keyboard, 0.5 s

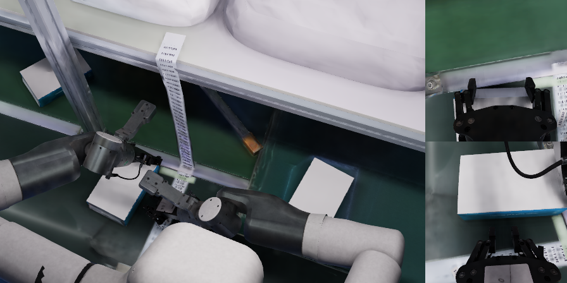R -149 1238 421, -66 66 36, 47 -2 88, 23. L -177 1246 559, 23 88 42, 89 -1 -46, 70. Camera 1279, 0 90 43, 100 0 0

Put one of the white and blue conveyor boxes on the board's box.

L> a3 r7 s4
